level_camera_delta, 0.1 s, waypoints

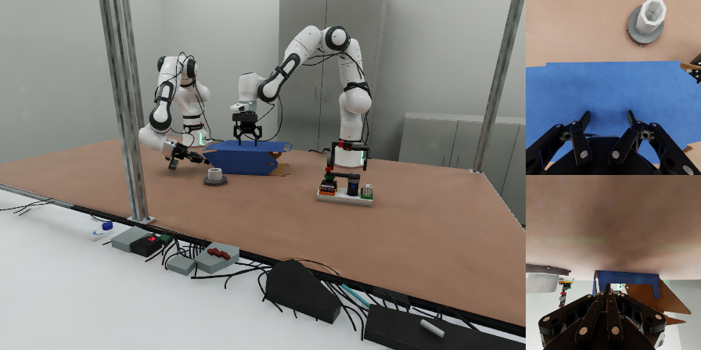R -283 436 1498, 91 41 10, -12 4 99, 0. L -77 360 1546, -1 100 -1, -99 -1 14, 81. Camera 487, 0 32 95, 100 0 0

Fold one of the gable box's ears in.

R493508454504482500499 L501507498500502499499
